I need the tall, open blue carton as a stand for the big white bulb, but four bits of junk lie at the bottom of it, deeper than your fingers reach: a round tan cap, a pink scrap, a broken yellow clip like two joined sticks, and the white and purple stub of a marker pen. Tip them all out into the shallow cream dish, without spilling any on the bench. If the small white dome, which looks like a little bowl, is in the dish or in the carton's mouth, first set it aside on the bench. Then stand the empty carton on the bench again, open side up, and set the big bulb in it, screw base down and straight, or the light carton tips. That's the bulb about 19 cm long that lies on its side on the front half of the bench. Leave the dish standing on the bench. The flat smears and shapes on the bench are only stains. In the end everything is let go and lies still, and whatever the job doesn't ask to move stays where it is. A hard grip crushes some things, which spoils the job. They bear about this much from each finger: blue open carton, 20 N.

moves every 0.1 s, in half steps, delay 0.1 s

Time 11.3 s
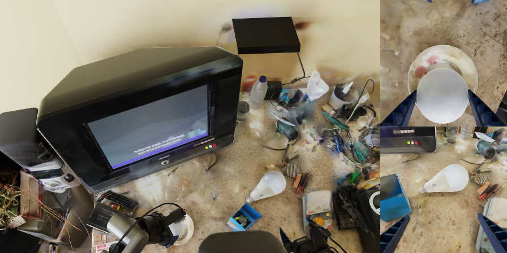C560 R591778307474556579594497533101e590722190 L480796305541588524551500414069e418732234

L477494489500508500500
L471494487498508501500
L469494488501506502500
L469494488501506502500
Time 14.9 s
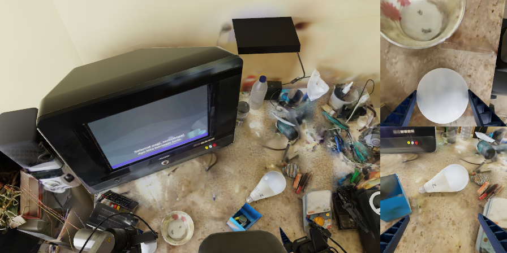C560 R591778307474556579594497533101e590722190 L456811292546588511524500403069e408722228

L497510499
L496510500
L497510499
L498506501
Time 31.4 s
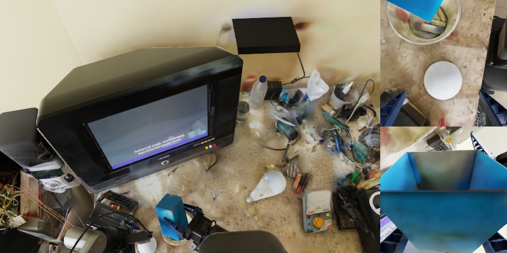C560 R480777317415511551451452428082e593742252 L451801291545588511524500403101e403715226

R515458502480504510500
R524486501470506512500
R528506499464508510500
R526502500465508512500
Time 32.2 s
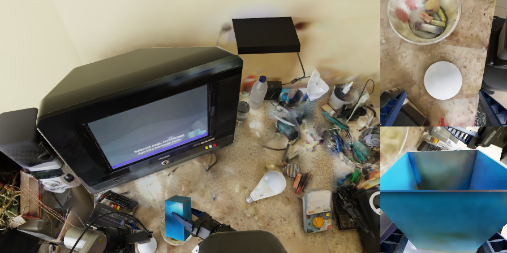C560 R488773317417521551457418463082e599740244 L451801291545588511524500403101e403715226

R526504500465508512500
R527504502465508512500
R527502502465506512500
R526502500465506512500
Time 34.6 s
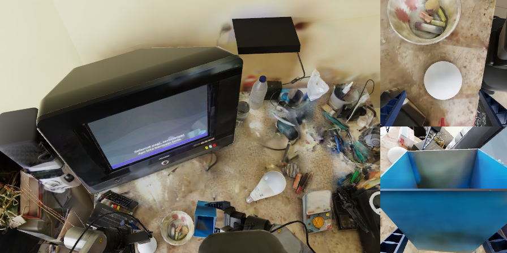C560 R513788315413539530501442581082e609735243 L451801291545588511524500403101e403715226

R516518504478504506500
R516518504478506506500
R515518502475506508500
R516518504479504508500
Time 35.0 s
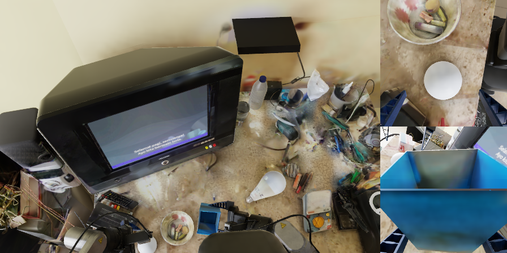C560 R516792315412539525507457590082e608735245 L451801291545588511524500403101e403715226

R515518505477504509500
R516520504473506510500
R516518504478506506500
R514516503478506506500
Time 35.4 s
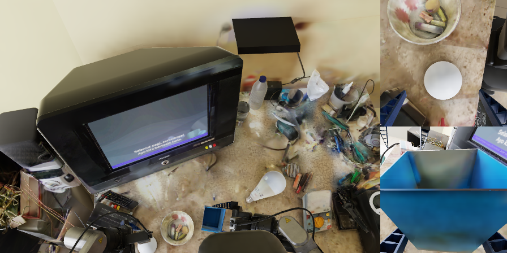C560 R520796315410538522512473596082e607736247 L451801291545588511524500403101e403715226

R515516502475506508500
R516518504477504509500
R512516504481504507500
R509514504483504506500
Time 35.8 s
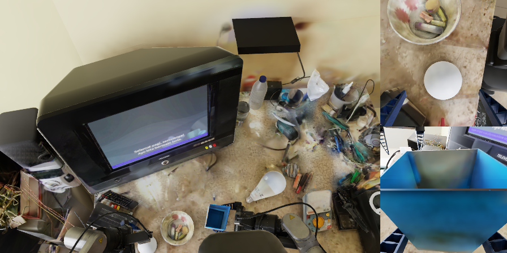C560 R523799315409536519516490598082e606736249 L451801291545588511524500403101e403715226

R509512504484504505500
R509512504486504504500
R507510503489504505500
R504510502493502504500
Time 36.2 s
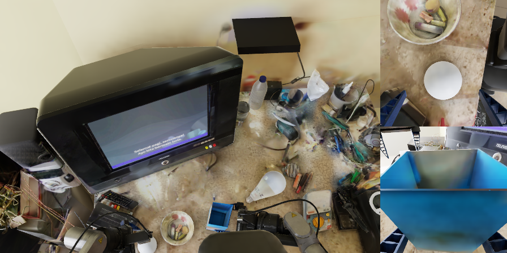C560 R524802315408535517518501598082e604737252 L451801291545588511524500403101e403715226

R499510503
R498510504
R499508503
R499508503498502501500
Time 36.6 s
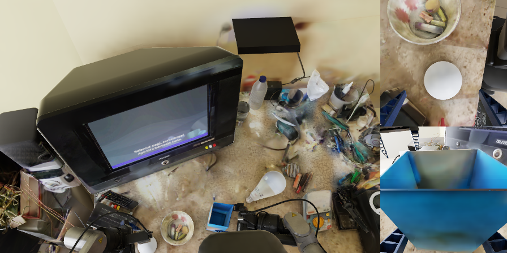C560 R525804315408534517518502598082e603738253 L451801291545588511524500403101e403715226

R499506503
R499506503
R499508503
R499508503498500501500
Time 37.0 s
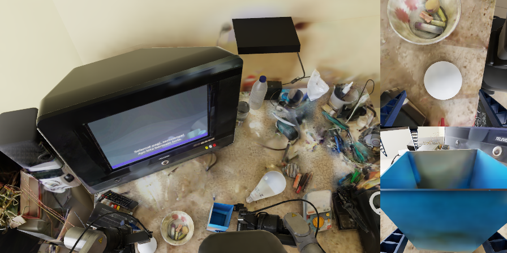C560 R525805315408534517519502598082e601738253 L451801291545588511524500403101e403715226

R498506501
R499506503
R498508501498500501500
R499508503
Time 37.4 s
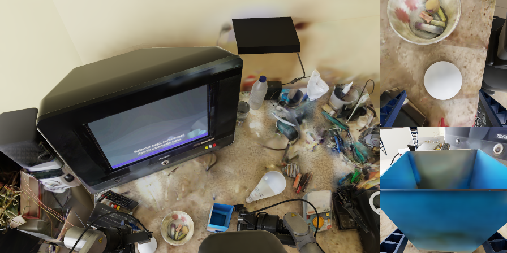C560 R525807315408534516519504598082e600738254 L451801291545588511524500403101e403715226

R499504503
hold
hold
hold
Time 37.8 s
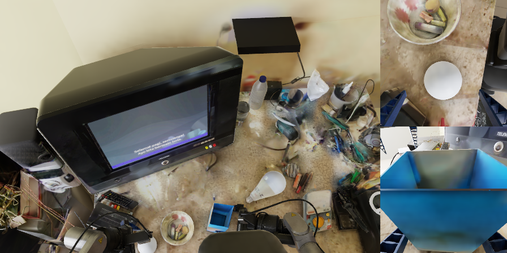C560 R525808315407534516519504598082e599739255 L451801291545588511524500403101e403715226

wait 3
R498500501498502501519
R498500501498502501519
R500502500500500500513
hold
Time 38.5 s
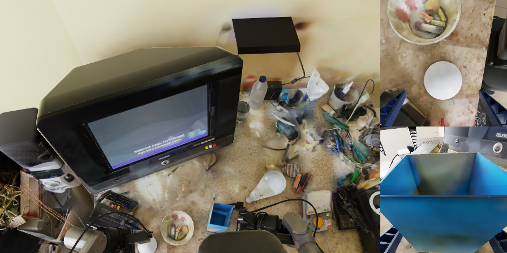C560 R525808315407534517519504598100e599739255 L451801291545588511524500403101e403715226

hold
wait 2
R517488497
R534474494
R564458489
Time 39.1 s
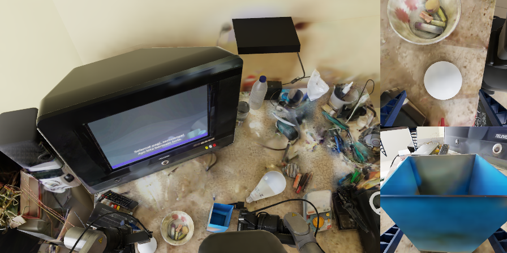C560 R528805315407533517519504598100e603737253 L451801291545588511524500403101e403715226

R579446484
R578440509
R565436530
R539444544
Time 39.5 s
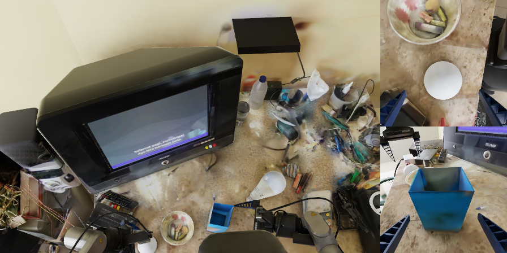C560 R542793316407533517519505598100e612732251 L451801291545588511524500403101e403715226

R521458546
R507478526
R506494510
hold
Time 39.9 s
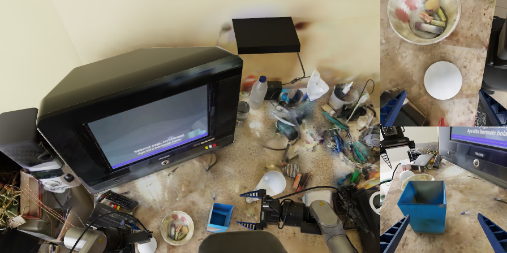C560 R544788322407533517519504598100e615729254 L451801291545588511524500403101e403715226

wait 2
R502504499501498497500e502498503
R502508499505490490500e503494512
R505516501511480479500e503490524
R510520505516474472500e503486536
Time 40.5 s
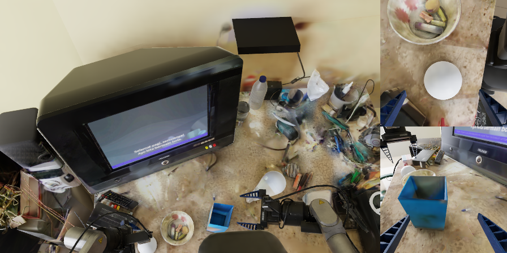C560 R545790321409540511512499599100e615728257 L451801291545588511524500403101e403715226

R521526511520468464500e503480543
R535528519523462458500e503476550
R550524535526462451500e500472554
R565520549529464447500e502468553
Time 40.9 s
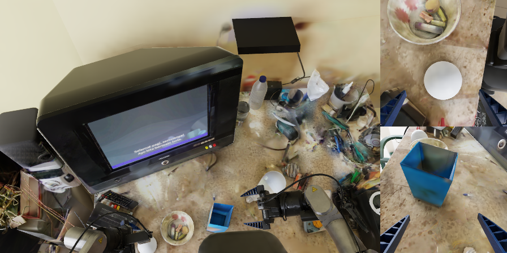C560 R553797325425566499485485598100e615723266 L451801291545588511524500403101e403715226

R577510561529464447500e502464553
R587500569527468448500e498462550
R588488575526474451500e499464545
R584480573524478455500e500466538
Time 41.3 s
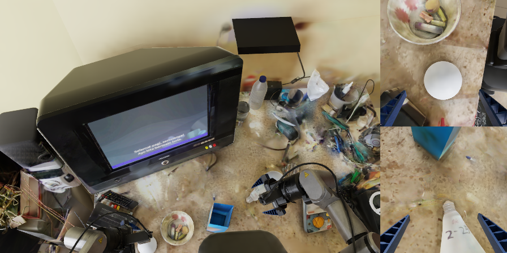C560 R571799337455589500456478587100e615717275 L451801291545588511524500403101e403715226

R571474567519482462500e498470532
R553474552516488472500e499478524
R534482533510494482500e498486513
R512492512503498493500e499494505
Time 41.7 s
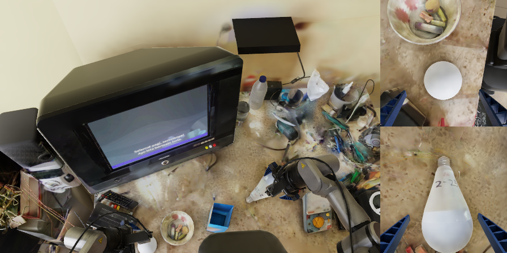C560 R583794348475597507444480580100e615712280 L451801291545588511524500403101e403715226

hold
hold
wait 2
R498512504
R495522508
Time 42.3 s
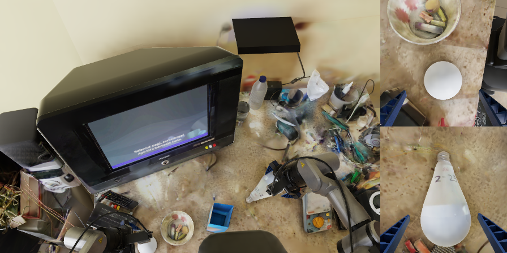C560 R583795348475597507444480580100e615712281 L451801291545588511524500403101e403715226

R491526508
R493516507
R493516504
R492518502
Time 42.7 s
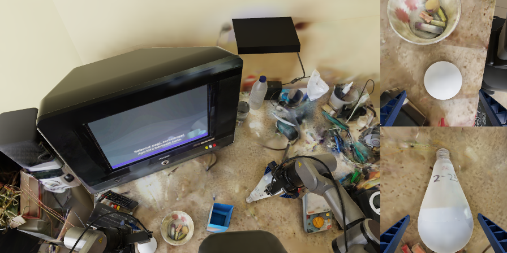C560 R583799350475597507444480580100e612713282 L451801291545588511524500403101e403715226

R491522501e494498509
R491520501e494498509
R498516501
R497514502
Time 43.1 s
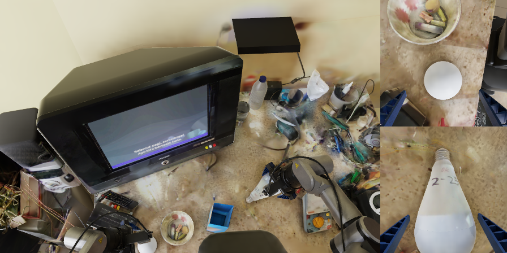C560 R582802350475597507444480581100e611714283 L451801291545588511524500403101e403715226

R492512502
R492512502
R492512502
R494510501
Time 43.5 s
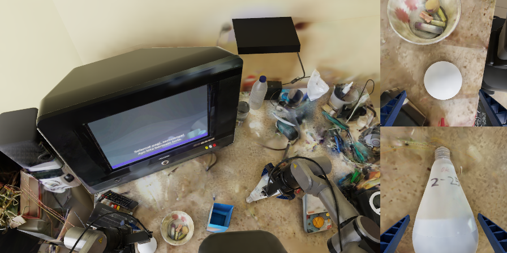C560 R581805350475597507444480581100e610715283 L451801291545588511524500403101e403715226

R497506502
R497506502
R494508501
R494508501
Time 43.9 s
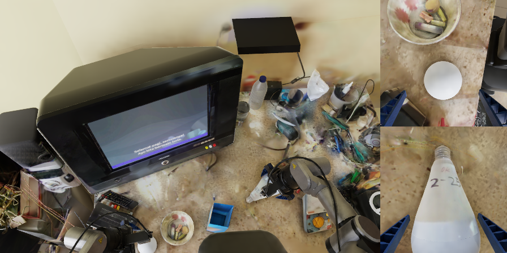C560 R581806350475597507444480581100e609715284 L451801291545588511524500403101e403715226

R494508501
R494510501
R494510501
R494508501
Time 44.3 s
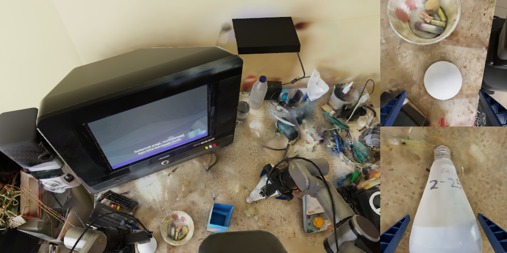C560 R580808350475597507444480581100e608716284 L451801291545588511524500403101e403715226

R494508501
R494510501
R496508500
R496504500
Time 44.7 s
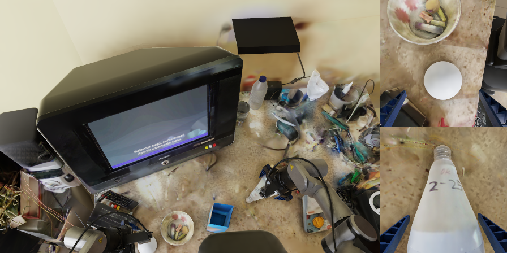C560 R580809350475597507444480581100e607717284 L451801291545588511524500403101e403715226

R497502502
hold
hold
hold
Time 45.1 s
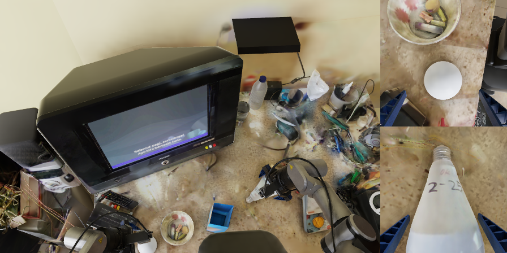C560 R579810350475597507444480580100e607717284 L451801291545588511524500403101e403715226

hold
R500500500500498500469
R500500500500498500469
R500500500500500500481
R499500498500500500482
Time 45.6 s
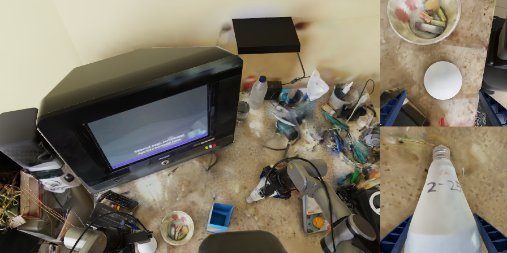C560 R579810351475597507443480580087e606717285 L451801291545588511524500403101e403715226

R499500498500500500482
R500500500500500500482
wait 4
R500474500
R500450500
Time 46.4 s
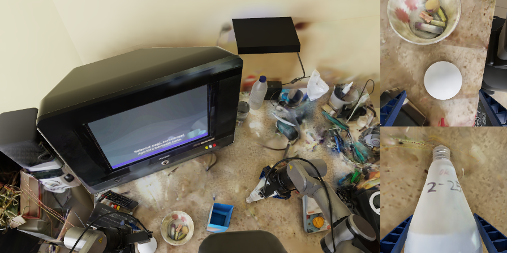C560 R579808350475597506444480580087e608715284 L451801291545588511524500403101e403715226

R502416503
R502394503
R501404506
R500424507
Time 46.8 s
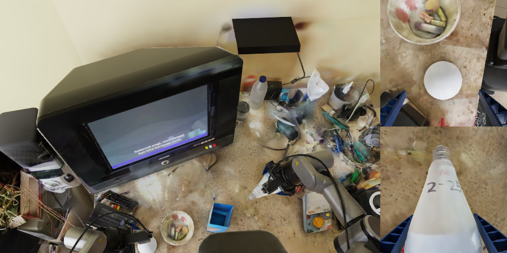C560 R579791350475597506444480580087e614710283 L451801291545588511524500403101e403715226

R499462503
R500484504e508482505
R498496501e505488504
R502496503
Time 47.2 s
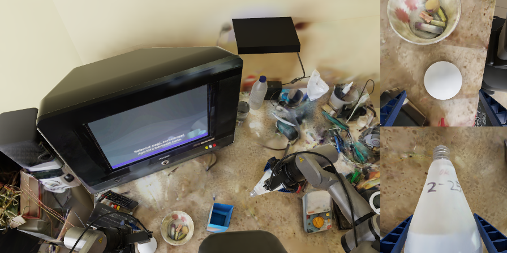C560 R579786350475597506444480580087e616706283 L451801291545588511524500403101e403715226

hold
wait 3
R501500502503496498490e502500499
R505502509511490495490e508500490
R511506514521480492490e516502481
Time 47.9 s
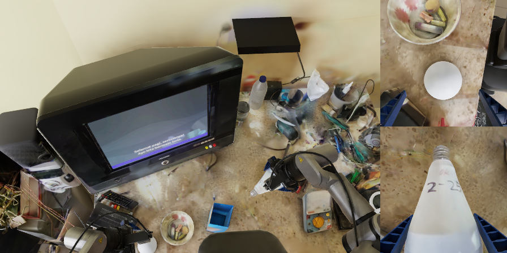C560 R580786351476597510441478577087e618706282 L451801291545588511524500403101e403715226

R514504519532468487490e524502471
R508496521542458484490e532500460
R494488518548448482490e536496455
R475476508551440483490e537494449
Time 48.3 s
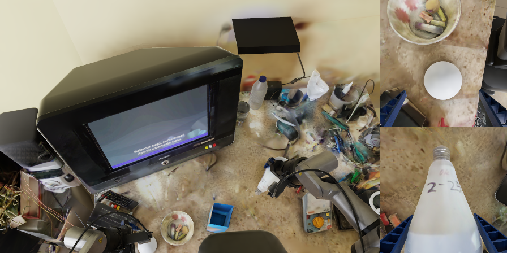C560 R581784357481593532419467547087e623705276 L451801291545588511524500403101e403715226

R452462494553434484490e538490446
R426448479556428484490e537486445
R403436456558424488490e534480444
R383424431558422491490e532476445
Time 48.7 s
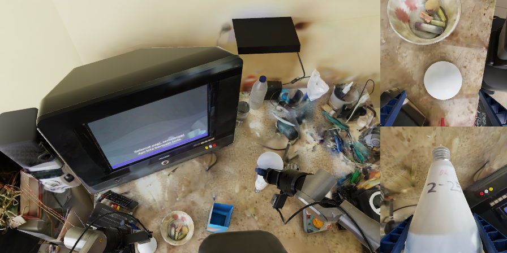C560 R566773355467576555406470486087e630703266 L451801291545588511524500403101e403715226

R374418406553424495490e528474450
R371412389549428500490e524472455
R380414381546436502490e519472462
R394416380541442505490e516474469
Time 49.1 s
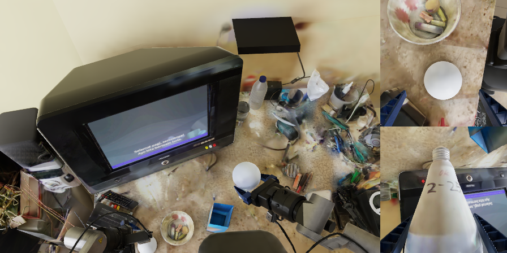C560 R540754335438555556428488432087e634698257 L451801291545588511524500403101e403715226

R413430389532452506490e513478476
R440444413523466507490e508482483
R464466445512480504490e505490490
R486488478505494501490e502496496
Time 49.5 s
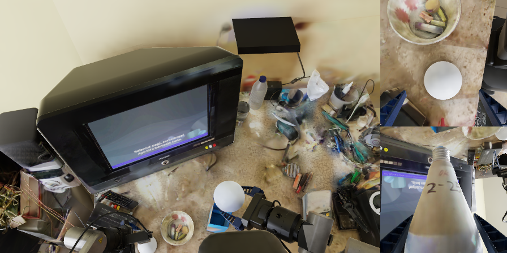C560 R527743317423543547448500415087e636694253 L451801291545588511524500403101e403715226

R497496495
R500500496
R498498497
R498498497
